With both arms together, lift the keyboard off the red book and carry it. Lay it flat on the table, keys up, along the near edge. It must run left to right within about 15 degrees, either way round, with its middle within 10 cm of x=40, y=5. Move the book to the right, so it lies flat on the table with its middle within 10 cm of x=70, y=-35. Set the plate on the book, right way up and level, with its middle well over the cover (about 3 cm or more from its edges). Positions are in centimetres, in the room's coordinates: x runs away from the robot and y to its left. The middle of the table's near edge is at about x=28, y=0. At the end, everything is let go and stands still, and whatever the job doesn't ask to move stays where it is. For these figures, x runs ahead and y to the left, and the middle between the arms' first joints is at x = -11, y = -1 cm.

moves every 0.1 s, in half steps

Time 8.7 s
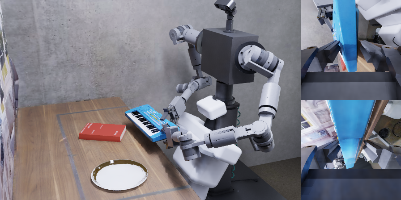C520 R518696682450533420537592515057e598674820 L517696649478541588521590463050e607643553

hold
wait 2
R500510500 L501510503
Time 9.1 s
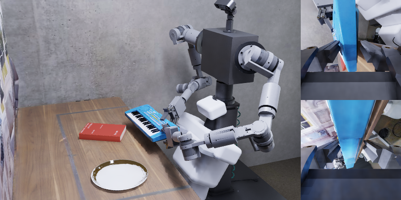C520 R518696682450533420537592515057e597674820 L517696649478541588521590463050e607643553

R500520500 L501520503
R500540500 L500540500
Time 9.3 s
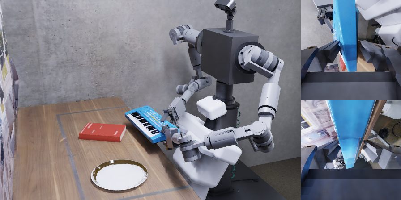C520 R518699682450533420536592515057e597675820 L517699649478541588521590463050e607644554

R501556498e474516514 L500556500
R480548491e454524504 L481550495
